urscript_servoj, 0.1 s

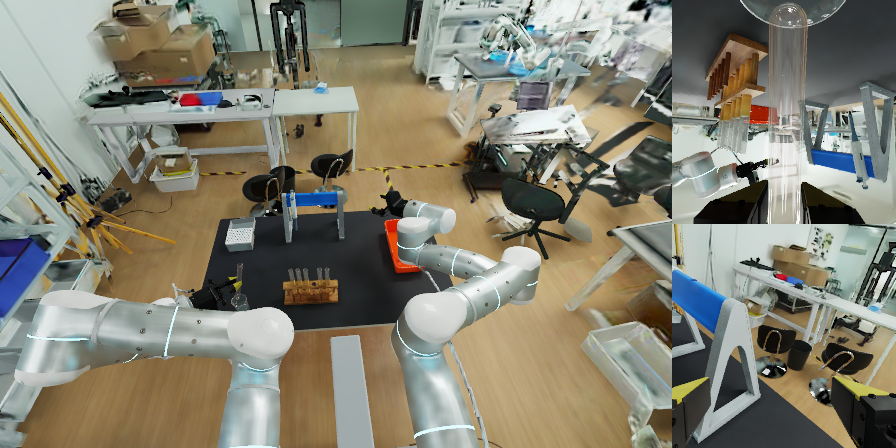R joints -83 66 -26 108 -1 97 -21, 939 -240 271, 73 58 -36, 66 -73 16, 85. L joints 114 92 60 120 -42 29 -109, 601 374 200, 56 -81 -14, 82 57 0, 19. Camera -112 23 1243, 69 -5 -72, -8 -100 -1
servoj([-1.4444, 1.1498, -0.4512, 1.8773, -0.0213, 1.7004, -0.3661]) # right
rq_move(0) # right
servoj([1.9900, 1.6037, 1.0410, 2.0935, -0.7317, 0.5090, -1.8962]) # left
rq_move(198) # left

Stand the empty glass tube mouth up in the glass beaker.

servoj([1.9851, 1.5997, 1.0379, 2.0943, -0.7368, 0.5196, -1.8919]) # left
rq_move(255) # left
